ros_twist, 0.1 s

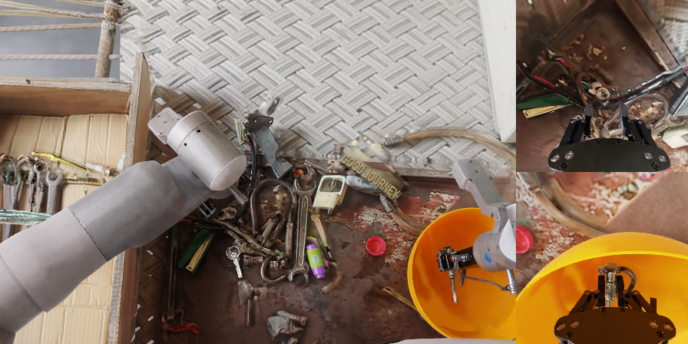R 287 -257 29, 3 11 -99, 13 -99 -10, 13. L 378 104 62, 2 -4 -100, 68 -73 4, 32. Camera 131 53 988, 31 0 -95, 1 -100 0

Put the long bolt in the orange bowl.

right_twist: {linear: {x: 0.000, y: 0.000, z: 0.000}, angular: {x: 0.00, y: 0.00, z: 0.00}}
right_gripper: {position: 0.000}
left_twist: {linear: {x: 0.001, y: 0.006, z: -0.032}, angular: {x: 0.10, y: 0.03, z: 0.12}}
left_gripper: {position: 0.033}
